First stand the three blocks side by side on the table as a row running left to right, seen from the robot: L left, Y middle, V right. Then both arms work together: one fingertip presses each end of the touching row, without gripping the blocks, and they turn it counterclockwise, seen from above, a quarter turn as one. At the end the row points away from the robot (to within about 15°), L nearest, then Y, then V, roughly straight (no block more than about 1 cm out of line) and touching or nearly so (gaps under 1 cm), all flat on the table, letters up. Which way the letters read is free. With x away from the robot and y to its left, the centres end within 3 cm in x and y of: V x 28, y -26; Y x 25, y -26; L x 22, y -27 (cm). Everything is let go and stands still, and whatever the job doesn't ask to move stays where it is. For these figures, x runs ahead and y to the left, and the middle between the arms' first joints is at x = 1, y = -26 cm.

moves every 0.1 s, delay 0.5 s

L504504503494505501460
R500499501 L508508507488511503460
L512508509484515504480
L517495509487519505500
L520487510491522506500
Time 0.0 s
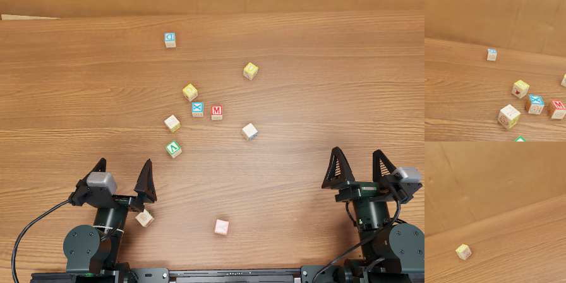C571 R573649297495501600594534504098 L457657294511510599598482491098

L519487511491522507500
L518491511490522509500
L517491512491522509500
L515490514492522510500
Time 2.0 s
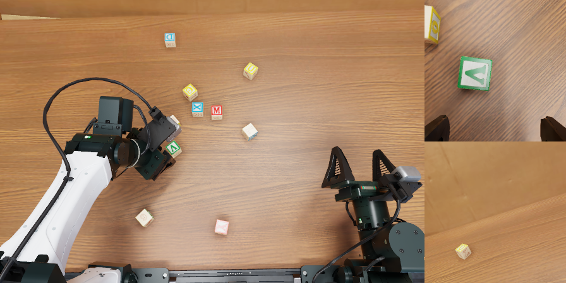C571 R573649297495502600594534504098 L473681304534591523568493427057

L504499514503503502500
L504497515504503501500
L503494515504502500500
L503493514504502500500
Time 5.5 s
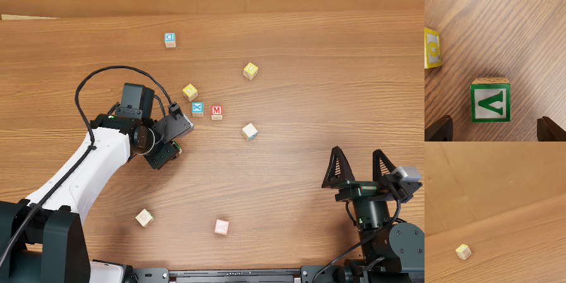C571 R573649297495501600594534504098 L475689310526595519560499420052

L500515489496499501500
L498511488496499501461
L497509488496499501461
L497509489496499501483
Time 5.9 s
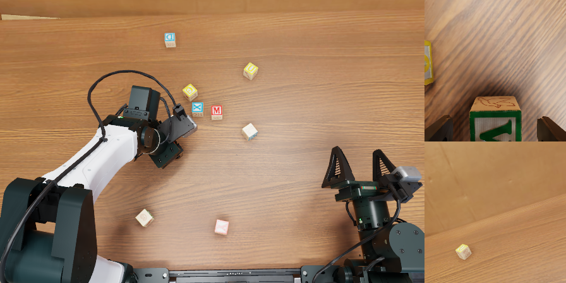C571 R573649297495501600594534504098 L477695312527594520560500420052

L497509488496498501486
L497509488496499501486
L497509488496499501486
L499488496500499500490
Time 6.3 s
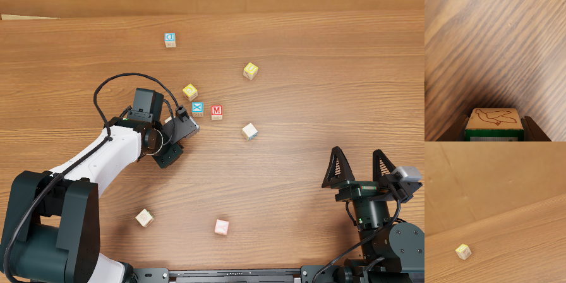C571 R573649297495501600594534504098 L477696313527594521560500420029

L500468503504499499490
L501448507506500499490
L502433513509502498490
L518439503508510497490
L533452488505517498490
L543473479502520498490
L544485478502519498490
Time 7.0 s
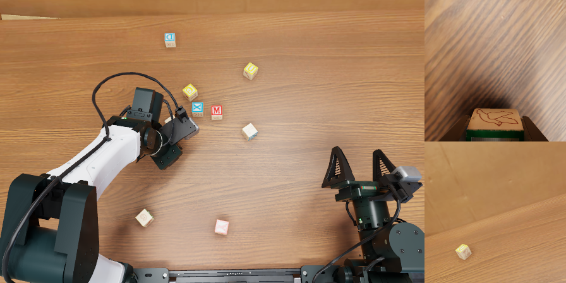C571 R573649297495501600594534504098 L477691312526595519561499420029

L537491480501516498490
L536493480501515498490
L537495480500515498490
L537497481500514498490
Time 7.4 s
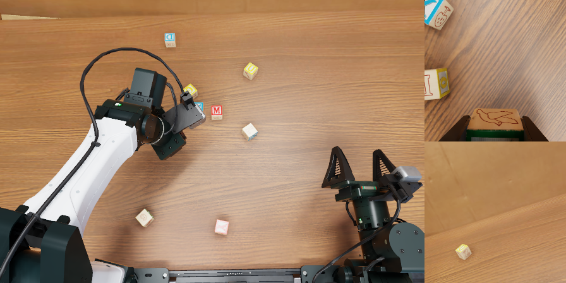C571 R573649297495501600594534504098 L486676311529594520549503413029

L537500482499514499490
L538504481499514499490
L536505482499514499490
L531508485499512499490
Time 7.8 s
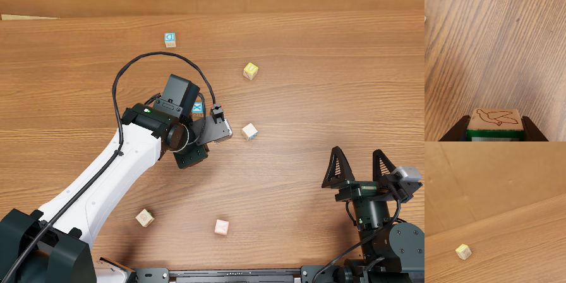C571 R573649297495501600594534504098 L499675304533593515533504406029

L525509489499510499490
L520510490499509500490
L517508491499508499490
L514506494499506499490
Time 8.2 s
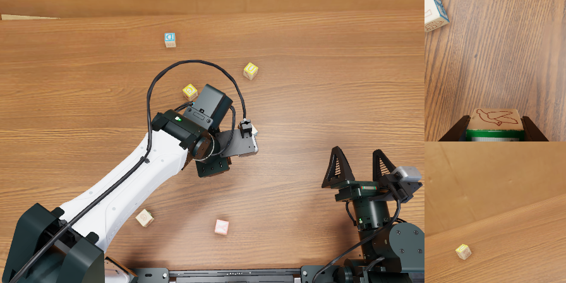C571 R573649297495501600594534504098 L511677298534593509517503402029

L509506496499504499490
L507506497499503498490
L505507497
L503509496
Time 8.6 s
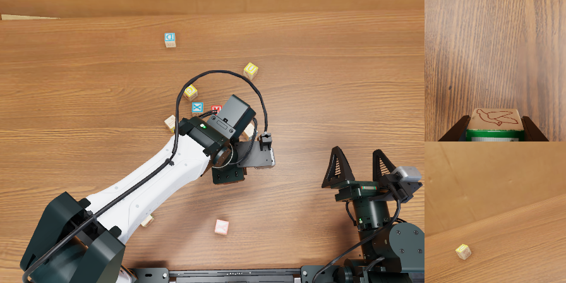C571 R573649297495501600594534504098 L518680294534594505507503400029

L502512493498502500490
L500514491497502501490
L498513490496502501490
L496512490496502501490
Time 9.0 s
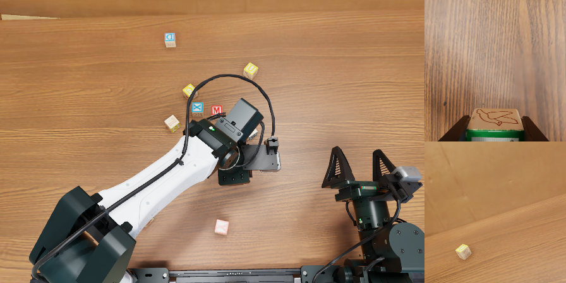C571 R573649297495501600594534504098 L521682295535593506505505400029

L495510490496501501490
L495509490496501501490
L495510490496501501490
L495510490496501501490
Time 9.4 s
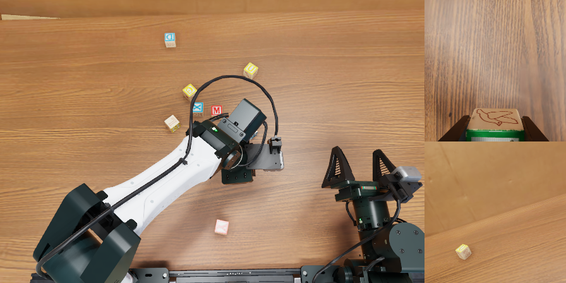C571 R573649297495501600594534504098 L523683296536593507504506400029

L495510490496501501490
L494510490496501501490
L494510489496501501490
L495508491497501501490
L496506493497501501490
L497505493
L497505493
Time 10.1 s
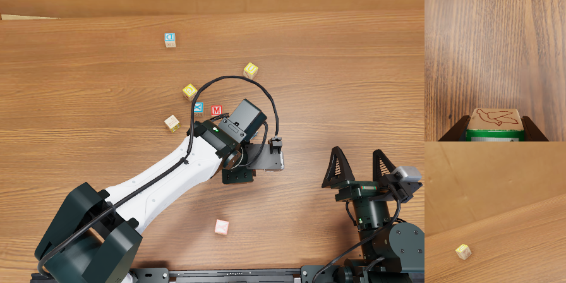C571 R573649297495501600594534504098 L523683295536593506503505400029

L497505493
L497505494
L497505494
L497505494
L497505494
L497505494
L497504494
L497504495
L497504495
L497504495
L497504495
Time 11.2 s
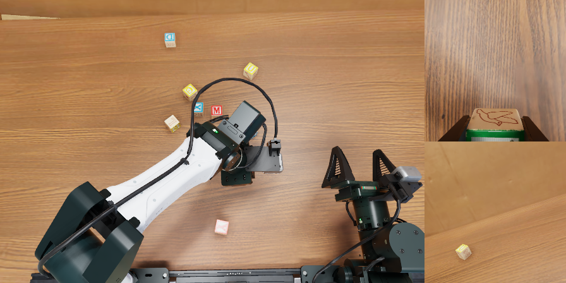C571 R573649297495501600594534504098 L523684294536593505503504400029

L497504495
L497504496
L498503497
L499501498
L499501499
hold
L501510499499500501490
L502520499497500503490
L503526499496500504490
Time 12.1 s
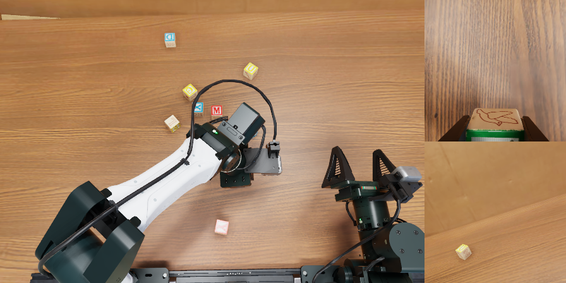C571 R573649297495501600594534504098 L522685293536593503502503400029

L503525501497500503490
L503516503
L503510504500499500490
L502506503
L502505503
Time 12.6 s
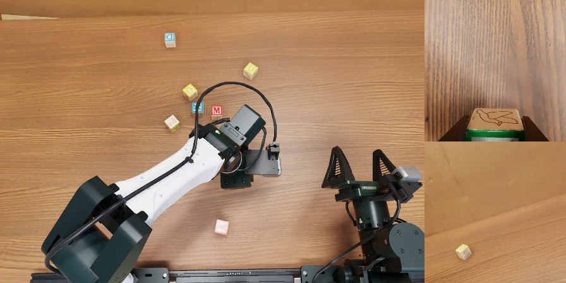C571 R573649297495501600594534504098 L522691292532595499502499400029

L503503504
L502502504
L502501503501499500538
L502501503501499500538
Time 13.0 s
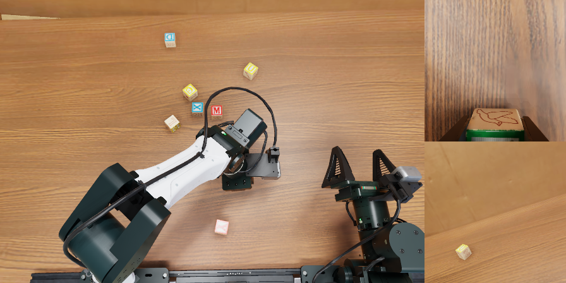C571 R573649297495501600594534504098 L522696292530595497502496400029

L502500503501499500522
L502499503
L502499503
L502499503
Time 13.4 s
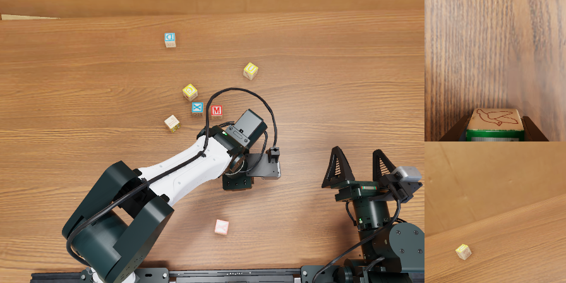C571 R573649297495501600594534504098 L522696292531595497502497400043

L506476508504499497500
L510454513507499495500
L507434509508501493500
L506418508511502490500
L495436496509504492500
L487461487506506495500
L479482477502508498500
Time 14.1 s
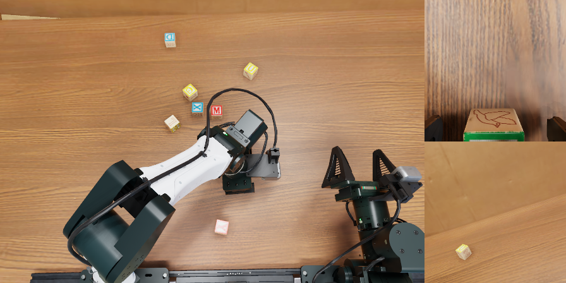C571 R573649297495501600594534504098 L521696291529596495501494400065

L479494477500507500500
L479494475501507499500
L477491473502507498500
L474490469503508497500
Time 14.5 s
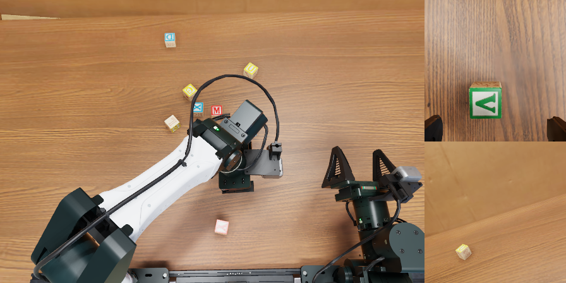C571 R573649297495501600594534504098 L520678290534594500498501400065

L481490477503507497500
L483495478503507497500
L484500478502507498500
L484501477502506498500
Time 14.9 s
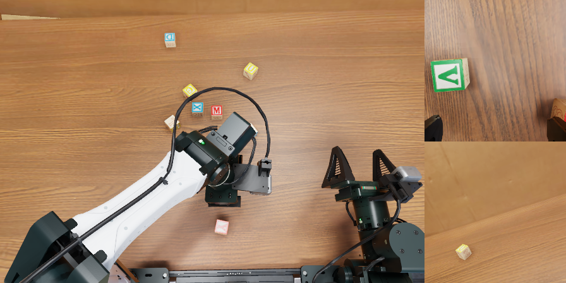C571 R573649297495501600594534504098 L512679280531595495491498400065

L488499481502505497500
L491498485502504498500
L497501490501504498500
L501504494501503498500
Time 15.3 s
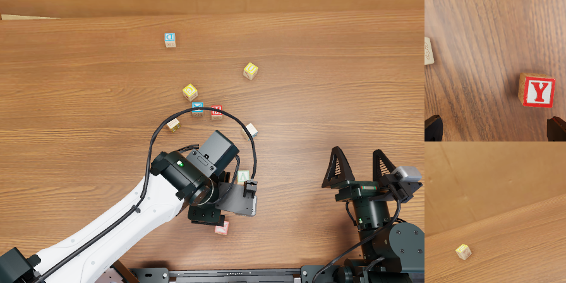C571 R573649297495501600594534504098 L505679271531595494484499401065

L502505496
L504505498
L504505499
L504506499501501499500
